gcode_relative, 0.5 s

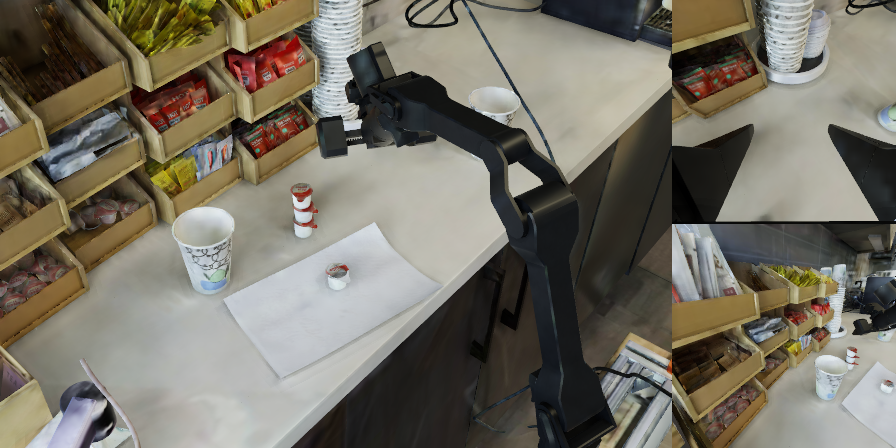R 513 -183 105, 57 -40 -72, -56 -83 1, 86. Camera -169 641 868, 50 -55 -66, -74 -67 0

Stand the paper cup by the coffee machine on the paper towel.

G91 G1 X-65.7 Y-102.2 Z-8.0 A-7.5 B-10.0 C-11.2 S86.0
